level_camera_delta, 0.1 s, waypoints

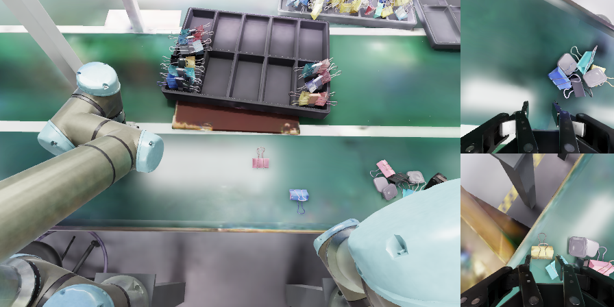R 539 688 164, -2 100 -3, -55 1 83, 43. L -348 704 359, -27 96 1, -94 -26 -24, 42. Camera 777, 0 90 43, 100 0 0

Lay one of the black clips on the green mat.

R500501500500500500499 L461493485500479506501
